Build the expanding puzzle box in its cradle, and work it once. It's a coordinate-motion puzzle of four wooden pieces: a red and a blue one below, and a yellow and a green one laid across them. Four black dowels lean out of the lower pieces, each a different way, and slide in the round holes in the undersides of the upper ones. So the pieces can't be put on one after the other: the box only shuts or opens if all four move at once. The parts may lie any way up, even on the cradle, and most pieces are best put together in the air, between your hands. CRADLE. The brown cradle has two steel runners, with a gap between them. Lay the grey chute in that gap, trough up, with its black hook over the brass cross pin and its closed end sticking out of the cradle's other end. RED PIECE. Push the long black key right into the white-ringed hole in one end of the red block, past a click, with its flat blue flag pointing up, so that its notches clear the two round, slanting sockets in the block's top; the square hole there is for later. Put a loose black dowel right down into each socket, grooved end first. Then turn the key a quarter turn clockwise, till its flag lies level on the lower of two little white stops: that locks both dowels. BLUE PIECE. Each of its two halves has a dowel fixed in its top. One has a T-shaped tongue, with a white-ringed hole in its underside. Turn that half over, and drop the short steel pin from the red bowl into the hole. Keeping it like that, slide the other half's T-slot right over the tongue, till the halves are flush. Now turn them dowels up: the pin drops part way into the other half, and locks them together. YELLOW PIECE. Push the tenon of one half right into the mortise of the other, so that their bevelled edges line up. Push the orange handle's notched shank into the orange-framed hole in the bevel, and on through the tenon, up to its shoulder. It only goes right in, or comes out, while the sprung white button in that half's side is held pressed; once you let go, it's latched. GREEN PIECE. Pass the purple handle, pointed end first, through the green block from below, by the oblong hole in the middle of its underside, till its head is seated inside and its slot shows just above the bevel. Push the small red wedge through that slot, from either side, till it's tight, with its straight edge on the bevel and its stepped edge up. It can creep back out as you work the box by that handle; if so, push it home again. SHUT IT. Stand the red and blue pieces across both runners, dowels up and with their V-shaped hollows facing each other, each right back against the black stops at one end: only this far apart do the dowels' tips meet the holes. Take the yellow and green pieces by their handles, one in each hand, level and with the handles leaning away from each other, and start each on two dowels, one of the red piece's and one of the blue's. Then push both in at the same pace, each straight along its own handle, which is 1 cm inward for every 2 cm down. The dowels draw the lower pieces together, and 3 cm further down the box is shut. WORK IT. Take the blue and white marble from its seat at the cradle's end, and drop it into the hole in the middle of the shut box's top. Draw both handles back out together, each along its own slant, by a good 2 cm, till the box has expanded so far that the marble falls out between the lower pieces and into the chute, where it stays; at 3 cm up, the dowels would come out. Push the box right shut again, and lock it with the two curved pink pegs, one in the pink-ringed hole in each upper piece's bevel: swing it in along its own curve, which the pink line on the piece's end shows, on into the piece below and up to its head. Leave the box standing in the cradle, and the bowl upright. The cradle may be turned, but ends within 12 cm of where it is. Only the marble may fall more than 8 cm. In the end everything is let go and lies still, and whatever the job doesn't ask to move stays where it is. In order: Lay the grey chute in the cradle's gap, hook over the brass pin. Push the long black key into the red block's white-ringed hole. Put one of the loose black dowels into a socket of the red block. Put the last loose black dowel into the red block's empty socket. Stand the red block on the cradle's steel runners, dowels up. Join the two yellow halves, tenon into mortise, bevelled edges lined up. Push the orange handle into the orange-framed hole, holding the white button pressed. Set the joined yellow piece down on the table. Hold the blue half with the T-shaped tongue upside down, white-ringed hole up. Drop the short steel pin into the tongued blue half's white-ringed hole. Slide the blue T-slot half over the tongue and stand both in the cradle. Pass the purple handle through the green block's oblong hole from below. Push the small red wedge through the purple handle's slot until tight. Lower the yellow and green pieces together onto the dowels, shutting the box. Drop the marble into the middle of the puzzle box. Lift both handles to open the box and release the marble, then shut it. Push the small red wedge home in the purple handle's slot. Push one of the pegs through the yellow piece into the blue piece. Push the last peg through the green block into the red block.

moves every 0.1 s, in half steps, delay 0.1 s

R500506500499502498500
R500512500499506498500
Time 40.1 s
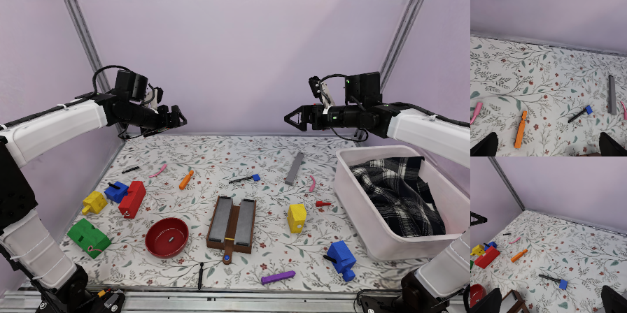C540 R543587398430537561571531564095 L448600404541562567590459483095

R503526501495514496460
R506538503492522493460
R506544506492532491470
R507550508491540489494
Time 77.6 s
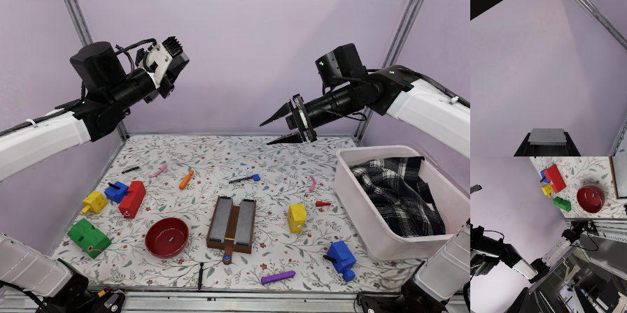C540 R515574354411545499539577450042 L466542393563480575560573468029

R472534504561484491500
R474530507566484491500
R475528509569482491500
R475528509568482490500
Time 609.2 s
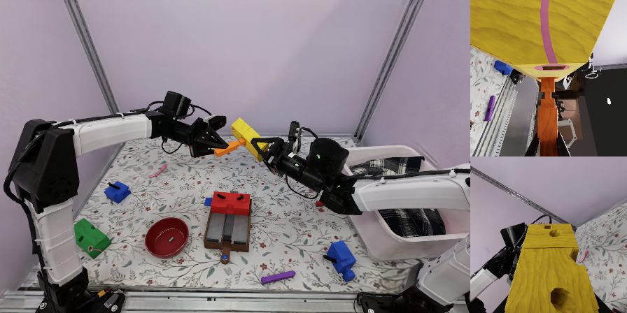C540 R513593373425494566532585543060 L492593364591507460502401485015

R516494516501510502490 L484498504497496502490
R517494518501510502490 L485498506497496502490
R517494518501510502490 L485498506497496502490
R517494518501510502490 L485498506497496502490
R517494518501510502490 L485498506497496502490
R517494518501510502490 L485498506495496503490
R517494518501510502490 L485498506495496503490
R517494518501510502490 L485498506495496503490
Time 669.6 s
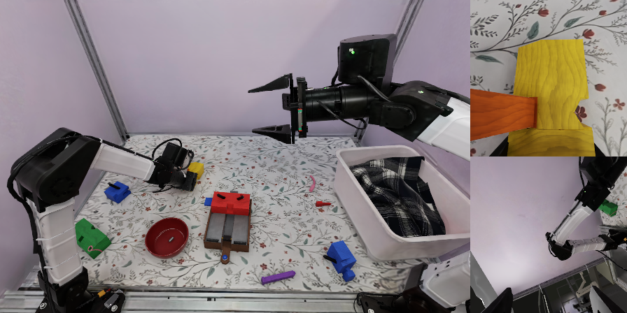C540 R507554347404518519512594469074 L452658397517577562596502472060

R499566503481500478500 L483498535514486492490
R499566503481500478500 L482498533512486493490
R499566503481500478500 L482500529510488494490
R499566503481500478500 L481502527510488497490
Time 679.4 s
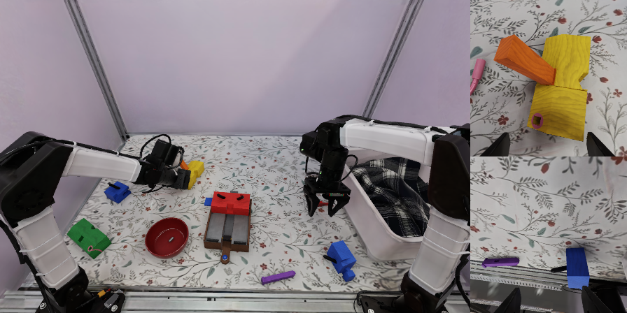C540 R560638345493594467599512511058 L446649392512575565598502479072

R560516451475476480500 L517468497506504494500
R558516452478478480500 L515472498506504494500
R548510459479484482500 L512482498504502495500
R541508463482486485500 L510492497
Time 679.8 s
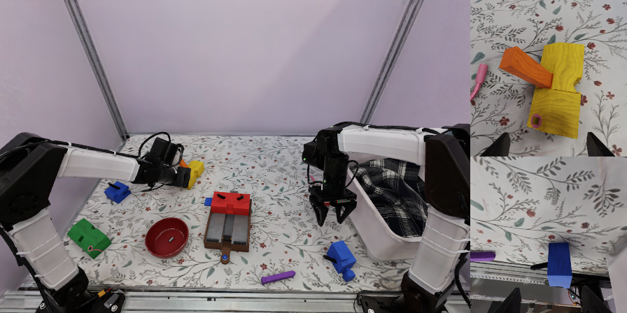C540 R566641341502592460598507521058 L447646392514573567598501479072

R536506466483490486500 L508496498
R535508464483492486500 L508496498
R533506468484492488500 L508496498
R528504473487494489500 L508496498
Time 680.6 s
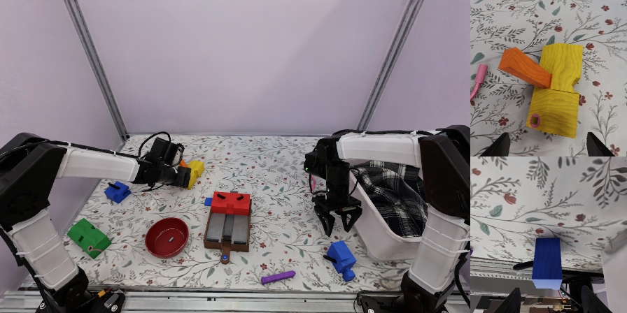C540 R570645336508589455596505526058 L447646392514573567598501479072

R515498485493496492500 L504496500
R514496488493498492500 L503496501
R516494487493498492500 L503496501
R516494487493498492500 L501496502
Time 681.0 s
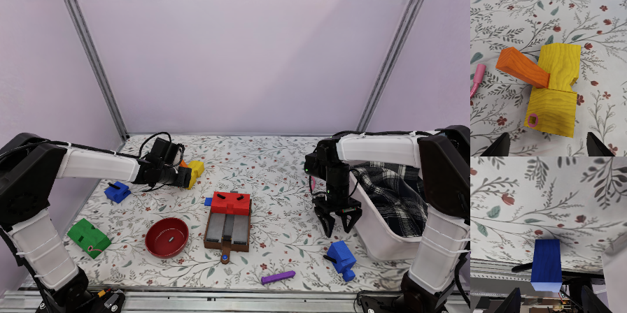C540 R570646336508589455596505526058 L447646392514573567598500479072

R515494485493498492500 L503496501
R515494485493498492500 L503496501
R515494485493498492500 L502496499
R515494485493498492500
R515494485493498492500
R515494485493498492500
R515494485493498492500
R515494485493498492500
R515494485493498492500
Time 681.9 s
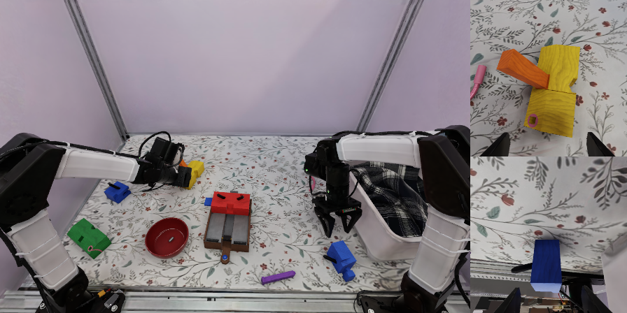C540 R571646336508589455596504526058 L448645392515572568598500479072

R513492486493498492500
R509492488493498495500
R508492489494500497500
R506494490494500497500
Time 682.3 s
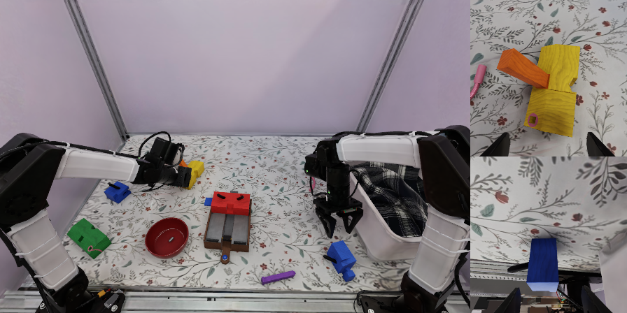C540 R571646335510589455596503527058 L448645392515572567598500479072

R506494490494500497500
R506494490494500497500
R506494490494500497500
R506494490494500497500
R506494490494500497500
R505494493
R503496494
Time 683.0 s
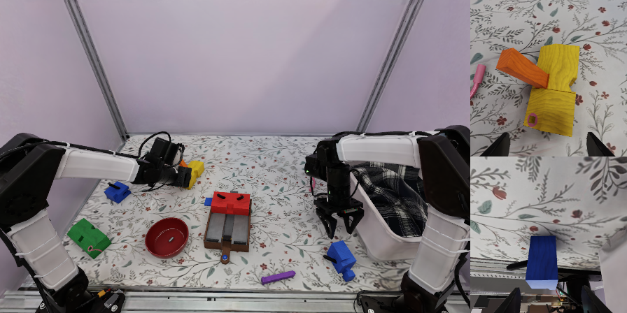C540 R572645334510588454596503527058 L448645392515572567598500478072

hold
hold
hold
hold
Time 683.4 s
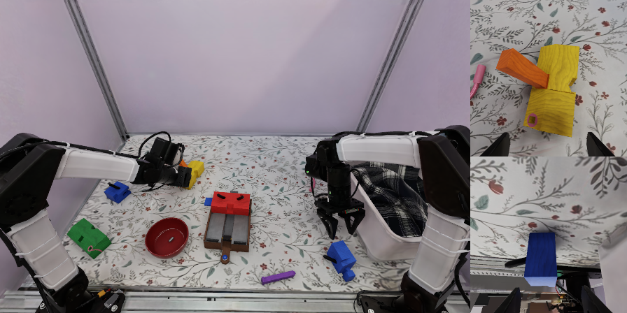C540 R572645334511587452596502527058 L448645392515572567598500478072

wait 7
R497504502
R495508498
R490520494
R487530489
R486544483
R486550483
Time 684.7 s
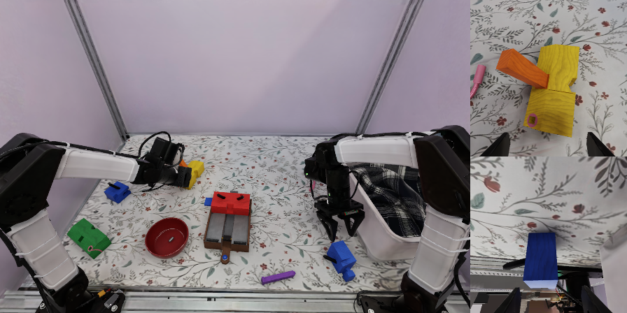C540 R572647332513586451596502528058 L448645392515572567598500478072

R485546490504504503500
R485542494506506503500
R486536496506506503500
R487534493506506503500
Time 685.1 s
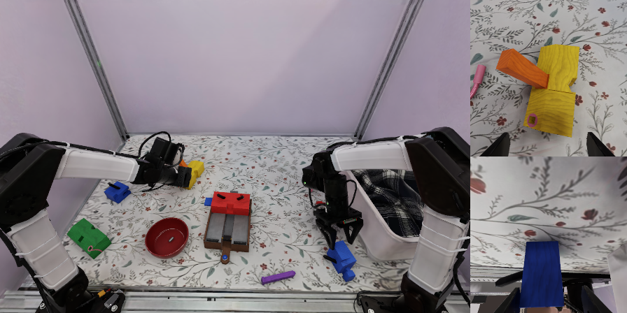C540 R573652330514586450596501529058 L448645392515572567598500478072

R487530493505504504500
R487528493505504504500
R487528493505504504500
R488524495505504504500
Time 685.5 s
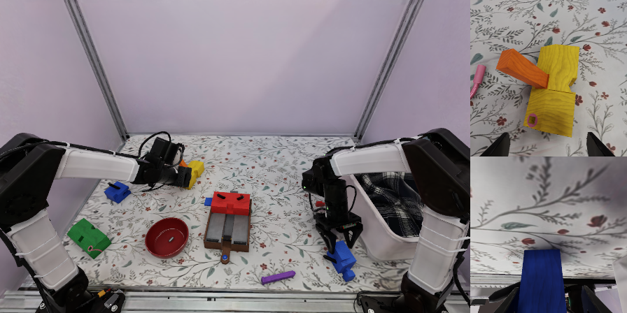C540 R573655328514586451596500529058 L448645392515572567598500478072

R488522495505506504500
R487518498503506505500
R487514498503506505500
R487512501503504505500
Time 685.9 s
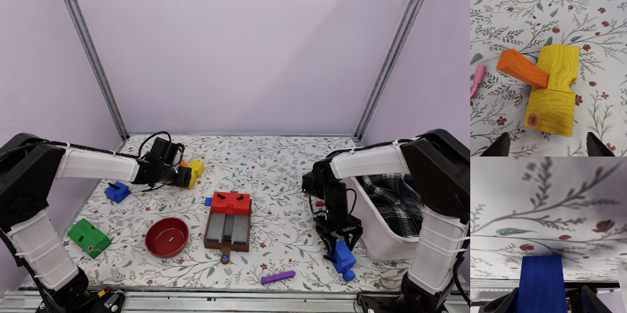C540 R573657328514586451596500528058 L448645392515572567598500478072

R488512500502504503500
R488510500502504503500
R488510500502504503500
R488510500502504503500
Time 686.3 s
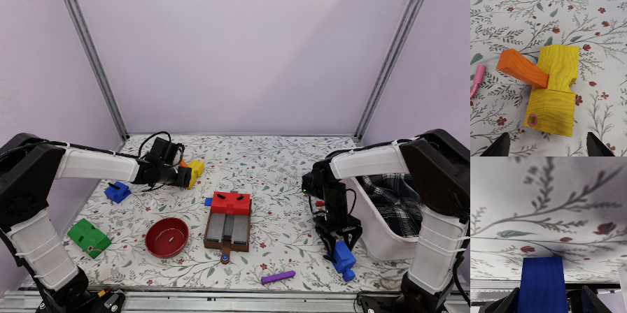C540 R573657328514586451596500528058 L448645392515572567598500478072

R488508500503504505500
R488508500503504505500
R488508500503504505500
R488508500503504505500
R488508500503504505500
R490508499
R493504499
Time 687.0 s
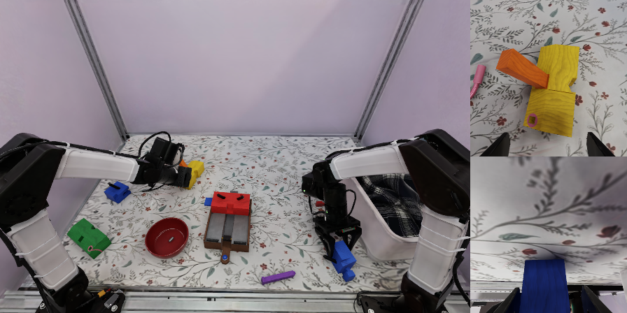C540 R572658327513586451596501527058 L448645392515572567598500478072

R494502501
R496500500
hold
hold
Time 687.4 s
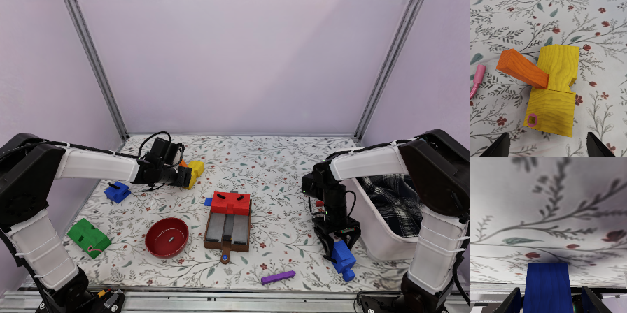C540 R572658327512587452596502527058 L448645392515572567598500478072

hold
R498498501502500499460
R500498500502500499460
R500498500502500499460
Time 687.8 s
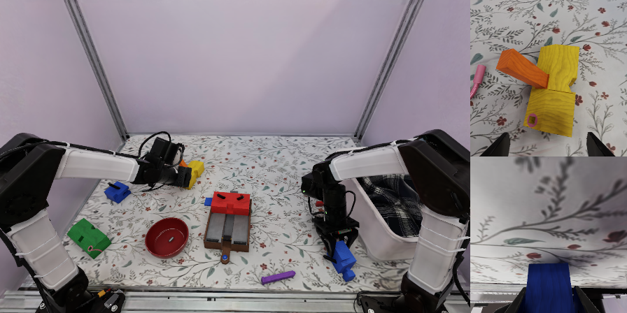C540 R571658327511587452596502527040 L448645392515572567598500478072

R501498502502500499465
R501498502502500499465
R501498502502500499465
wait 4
R501492502
R499484503
R499468503
R498450505
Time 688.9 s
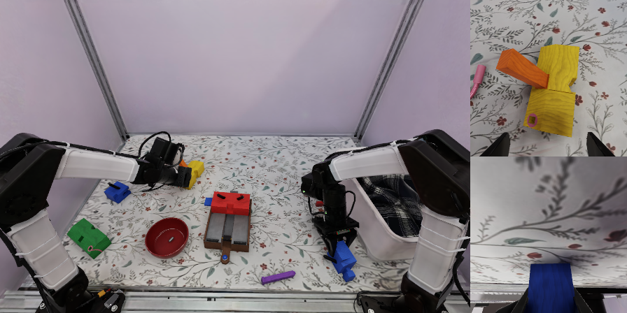C540 R571658327511587452597502526036 L448645392515572567598500478072

R493424508501502506490 L503496496501502497500
R486406508501502511490 L507490492502502495500
R476396506502502520490 L515478478501504486506
R467394502501502527490 L524464468502504476506
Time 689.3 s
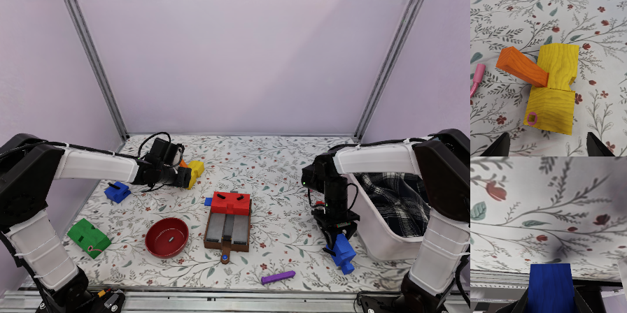C540 R570652330509589455596503526036 L448646392515572567598500478072

R473420497497502523490 L522468474502502476500
R462422498499500531490 L530458463502502467500
R452420500499500539490 L536452454502504458500
R435408507505500550490 L545442436501506449500
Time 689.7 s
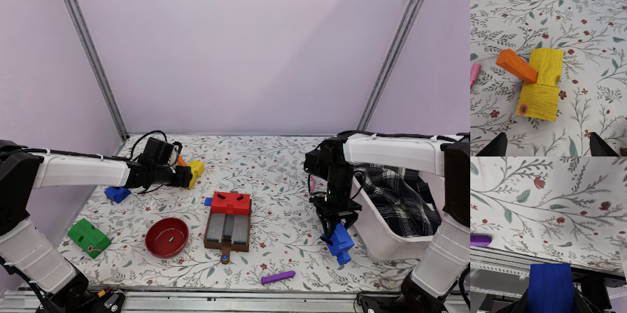C540 R565641331500591458596512525036 L450640387523569569597491476078

R426398511509502557490 L553428431502508442500
R421396510508500560490 L558422431504508438500
R418398509508500560490 L557426429502508437500
R416400510509500561490 L557430429500508438500
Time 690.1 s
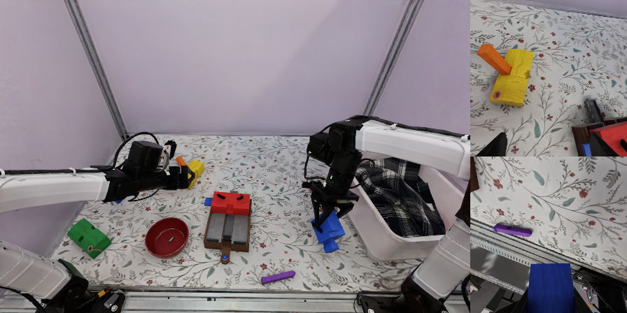C540 R554628334477590464591533525036 L457629375544557569590466472078

R416398513510500563490 L555428430500508438500
R411394518515500567490 L554424433500508438500
R405390523518500570490 L551424432500506438500
R402388525519500572490 L552422434499506436500
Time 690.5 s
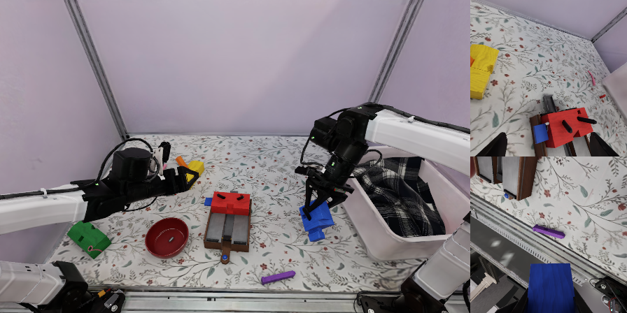C540 R546618335458585467583550525036 L463620365559543568577446467078

R400384526519500572490 L551422435499506436500
R401380528520500573490 L545422438500504438500
R400376531521500575490 L543420442500502438500
R402370530524500576490 L539416444502500437500
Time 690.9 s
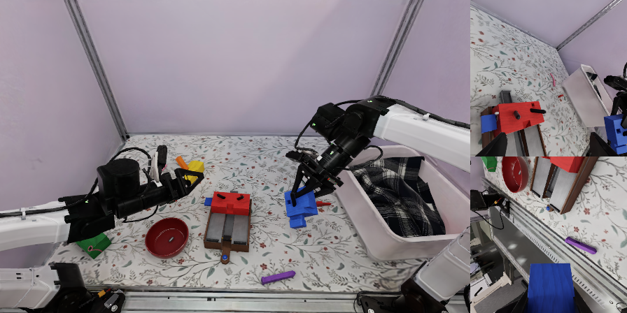C540 R534606338436572473567570527036 L473608350575521563553425461078

R402364530524500576490 L538412445501498436500
R404362529525500578490 L534412446501498436500
R405362528524498576490 L532408447501496436500
R411368525523498574490 L530410451501496436500
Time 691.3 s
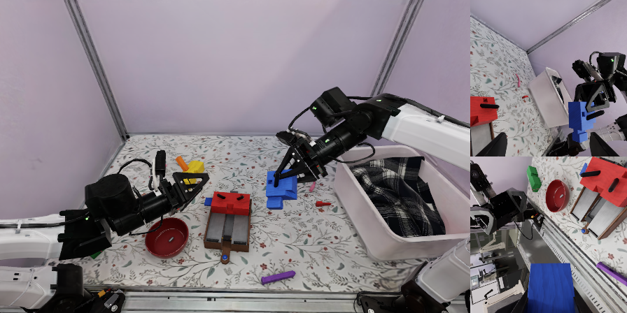C540 R522594341418554481547583531036 L481597338581498559528413458078

R414370523525496573490 L532416455500496438500
R427378520524496567490 L531426469499494445500
R436380517525496562490 L530428481499494450500
R457392513524496551490 L524434498501492461500
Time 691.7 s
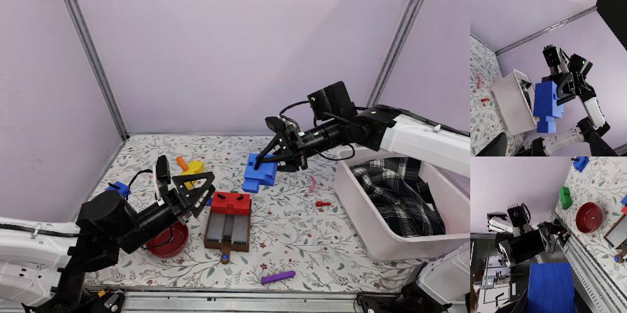C540 R511584344407533485527590534036 L488588329579478557505410458078

R472410507523494542490 L517436506500494468500
R483428503520494532490 L513438511501496474500
R487440501519494526490 L514450508500498479500
R490448499517494522490 L518466513500498488500
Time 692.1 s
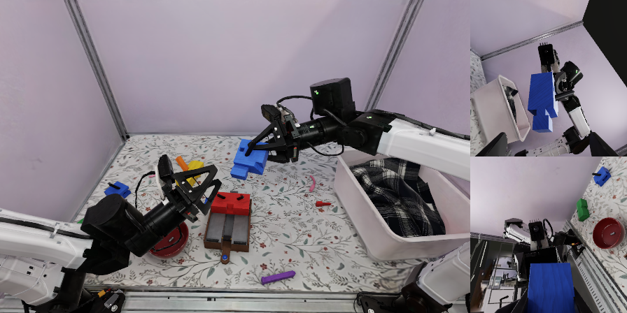C540 R507577346403522487516592537036 L490582329574468559494410457078

R494454497518494520490 L520476516501498493500
R496460497517494518490 L518480515
R496462497516494516490 L516482512
R498462497516494516490 L513484511
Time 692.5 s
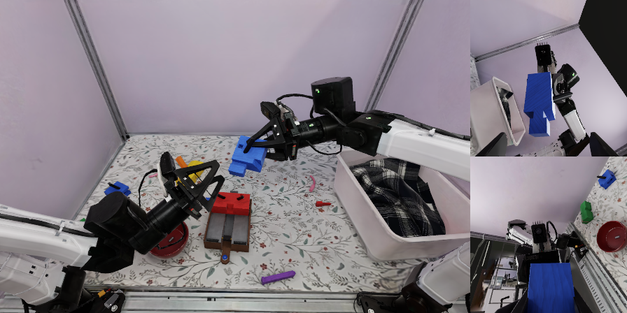C540 R506575346403519488513592537036 L492580329573466559492410457078

R498462497515494515490 L512486509
R498464497517494514490 L512486509
R498464497517494514490 L512486509
R498464497517494514490 L512488509
R498464497517496514490 L512488509
R498464497517496514490 L512488509
R498464497517494514490 L512488509
R499464498517496514490 L512488509
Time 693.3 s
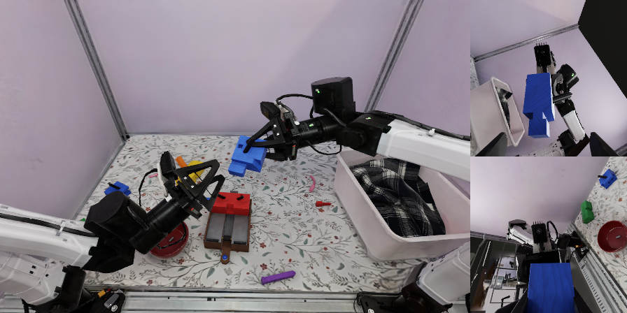C540 R506575346403519487513592537036 L492580329573465559491410457078

R499464498517496514490 L509490509
R499464498517496514490 L504494507
R499464498517496514490 L502496503
R499464498517496514490
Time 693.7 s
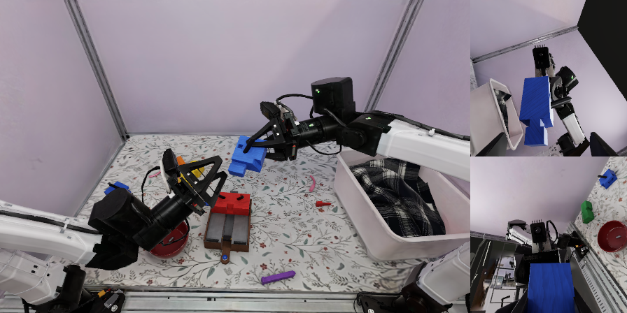C540 R506575346403519487513592537036 L493579331572464559491410457078

R499466498515496515490
R499468498514496513490 L503500498
R499474498512496509490 L503502498
R502480499508498507490
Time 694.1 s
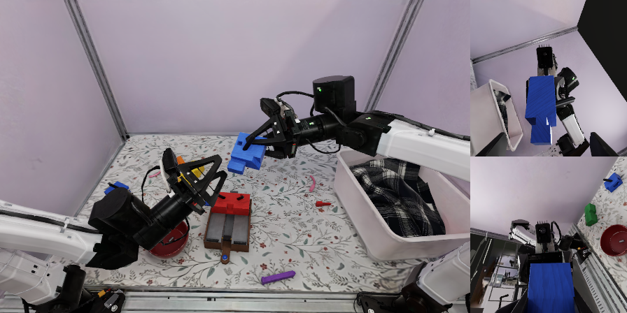C540 R505573346402516487509591540036 L493578331572464559491410457078

R502482499508498507490
R502484499507500505490
R502484499507500505490
R503484501507500505490
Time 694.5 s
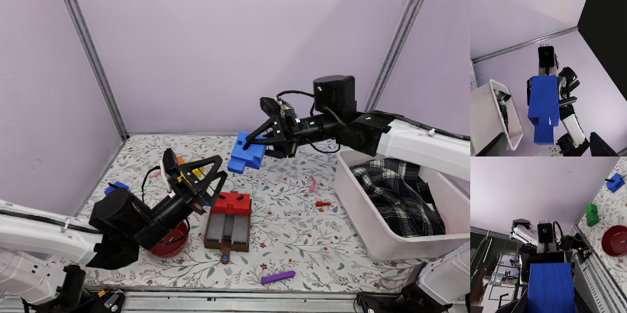C540 R505572346402515486509591541036 L493579331572464559491410457078

R503484501507500505490
R503484501507500505490
R503484501507500505490
R503484501507500505490
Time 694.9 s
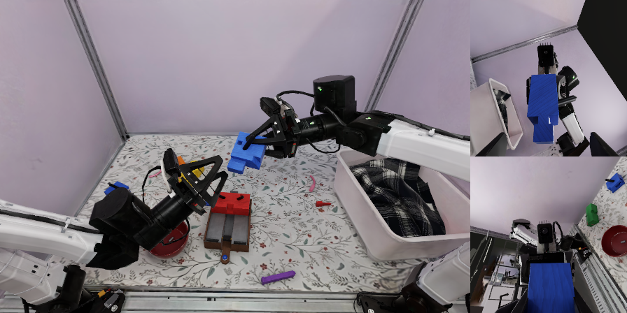C540 R505572346402515486509591541036 L493579331573464559490410457078

R503486501507500505490
R502488499505500504490
R501492502
R501496502
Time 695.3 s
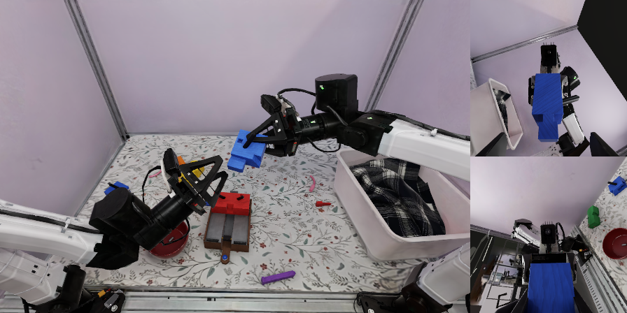C540 R505571346402514486507590543036 L493579331573464559490410457078

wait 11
L503498501
L505496504
L512492509500504500500
L519488514
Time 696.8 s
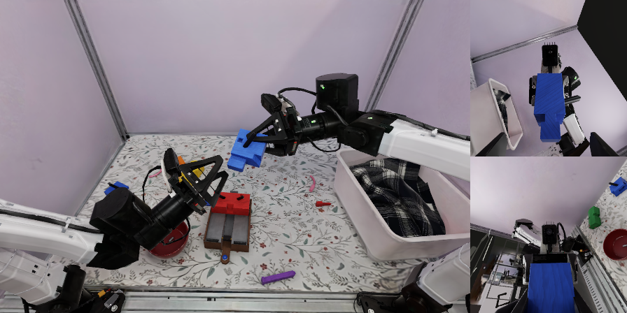C540 R505570345402513486506590544036 L494579331573464559490410457078

L529486518499506503500
L534492515499508503500
L531498510498508505500
L527504508498506505500
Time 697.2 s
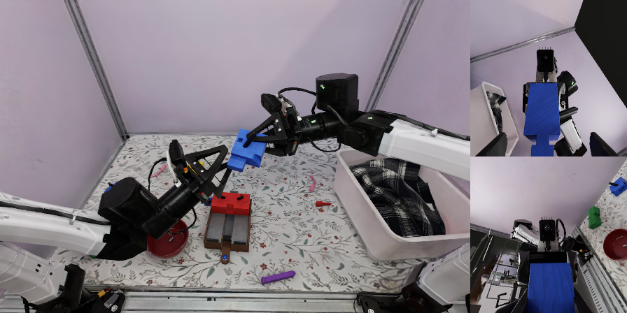C540 R505570345402513486506590544036 L497575334572462558488411457078

L524504507499504507500
L523502508498504505500
L518504508
L517504506
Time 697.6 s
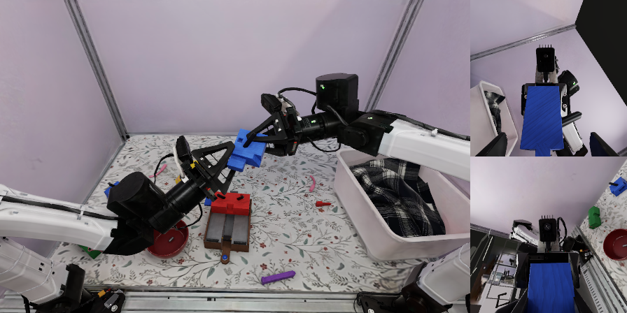C540 R505570345402513486506590543036 L500574336573463557488411457078

L518504508
L517504506
L515504506
L511506503
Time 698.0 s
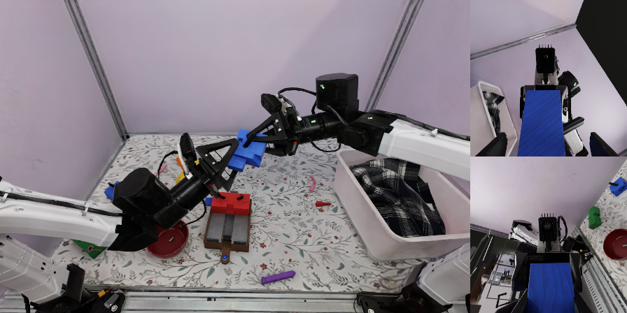C540 R505570345402513486506590543036 L501573337574463557488410457078

L508506502
L508506502
L507508501
L506508499
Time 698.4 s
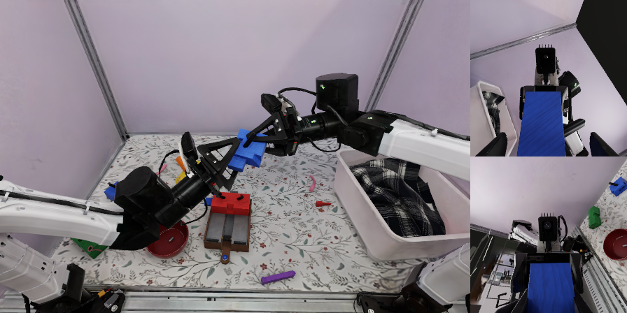C540 R505570345402513486506590543036 L502573337574463556488410457078

L506508499
L504508500
L504508500
L504508500
L506508499
L504508500
L504506500
L504506500
L504504500
L504504500
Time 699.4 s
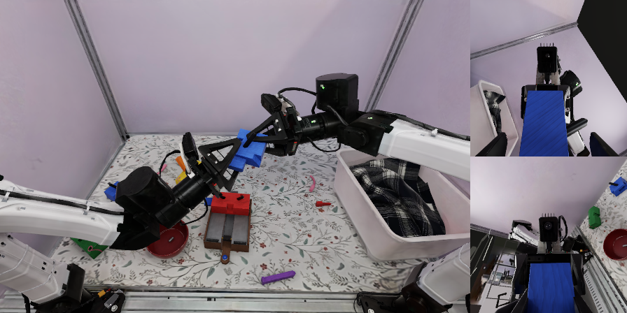C540 R505570345402513486506590543036 L502574337574464556488410458078

L504504500
L504504500
L504504500
L503504498
L502502499
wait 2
L502500499500500500460
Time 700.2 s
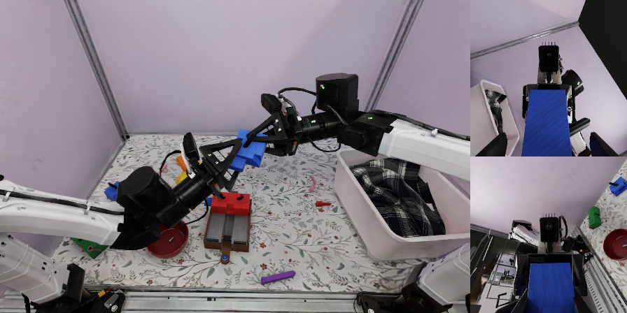C540 R505570345402513486506590543036 L503574338575465556489410458078

L500500500500500500460
L499498498500500500460
L499500498500500500461
L499500498500500500465
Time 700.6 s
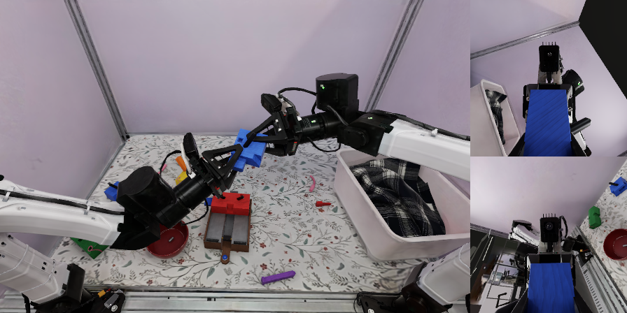C540 R505570345402513486506590543036 L503574338575465556489410458036

L499500498500500500466
L499500498500500500466
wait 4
R500500500500500500515
R500500500500500500515
R500500500500500500514
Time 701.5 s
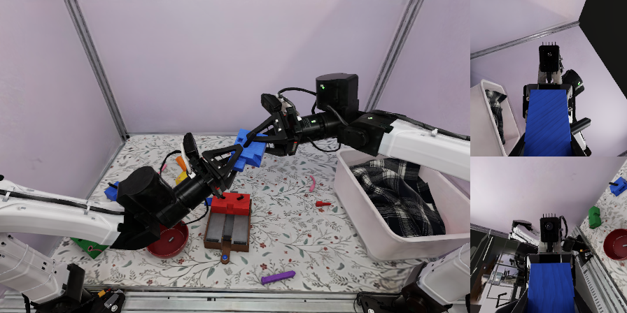C540 R505570345402513486506590543042 L503574338575465556490410458036

L497496499
L497492499
L497492499
L497492499
L497492499
L497492499
L497492499
L497492499
L496492500
L496492500
L497492499
L497492499
L497492499
L496492500
L497492499
L496492500
L497492499
L496492500
L497492499
L497492499
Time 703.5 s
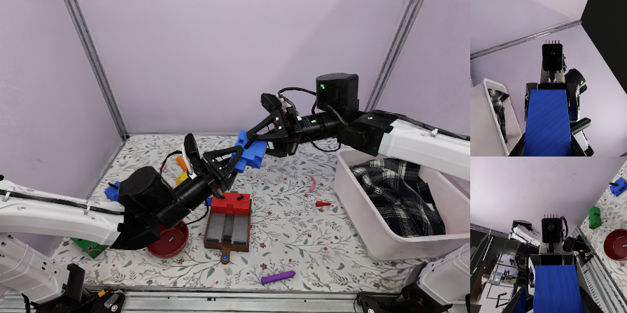C540 R505570345402513486506590543049 L503575338575466557491410458036

L497492499
L496492500
L496492500
L497494499
L497494499
L497494499
L498496501
L498496501
R505500504 L498496501
R511500508 L497496499
R524498507
R534496508
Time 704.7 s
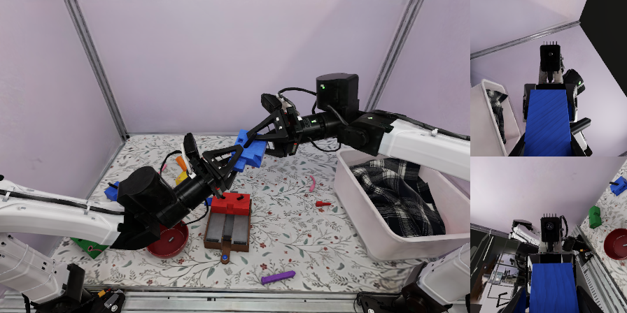C540 R506570346402513486506590543049 L503574338575465556490410458036

R544492505
R546490500
R544492496
R529498495
